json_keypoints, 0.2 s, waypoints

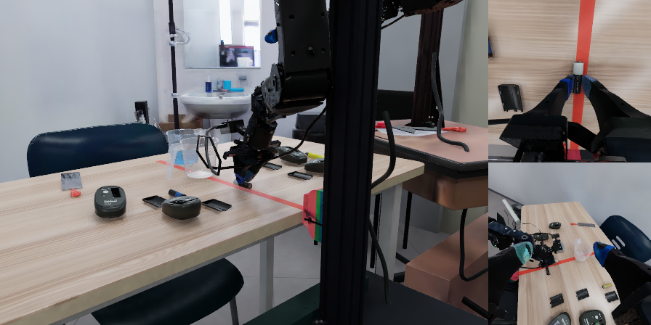R 275 -110 324, 32 90 -29, 95 -31 9, 91. L 261 7 22, 39 1 -92, 5 -100 1, 14. Camera -405 620 289, 71 -66 -24, -68 -73 0
{"right": {"points": [236.7, -218.4, 359.0, 223.1, -93.3, 318.7, 327.8, -127.6, 328.5]}, "left": {"points": [213.7, 6.4, 132.5, 261.9, -9.5, 22.5, 260.2, 24.0, 22.0]}}

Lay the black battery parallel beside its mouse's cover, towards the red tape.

{"left": {"points": [183.0, 46.7, 152.2, 231.5, 38.5, 42.3, 230.7, 58.5, 42.3]}}
